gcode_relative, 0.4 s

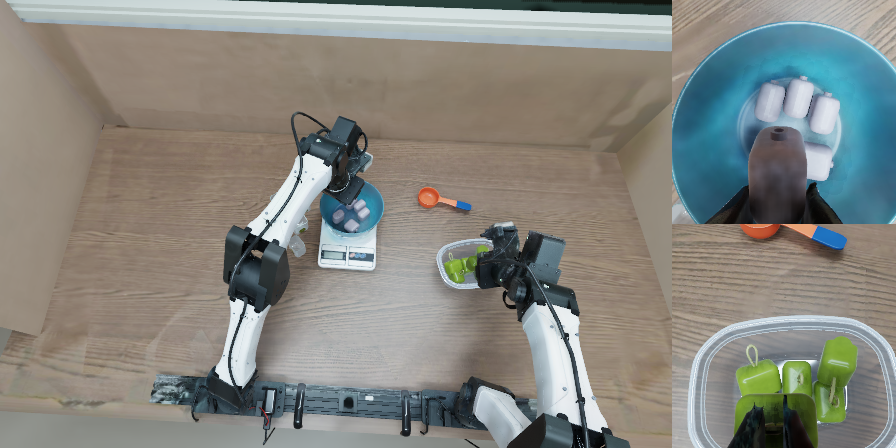R 308 -279 159, 62 16 -77, 21 -98 -3, 10. L 461 36 158, 22 -21 -95, -55 -83 5, 21. Camera -18 32 928, 46 3 -89, 5 -100 0

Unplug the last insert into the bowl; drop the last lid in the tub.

T1 G91 G1 X-3.7 Y-5.8 Z-34.0 A0.2 B0.5 C-0.2 S0.0
T2 G91 G1 X-5.4 Y3.4 Z-34.2 A1.4 B2.6 C0.2 S0.0
